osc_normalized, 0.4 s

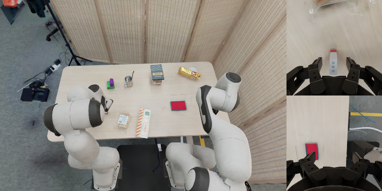R 283 -408 301, 0 2 -100, -100 -1 0, 85. L 390 289 50, -1 0 -100, -91 42 1, 55. Camera -142 1 1245, 48 -1 -88, -2 -100 0

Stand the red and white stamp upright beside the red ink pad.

[0.000, 0.000, 0.000, 0.000, 0.000, 0.000, -1.00, -0.003, -0.001, 0.000, 0.000, 0.000, 0.000, -0.20]
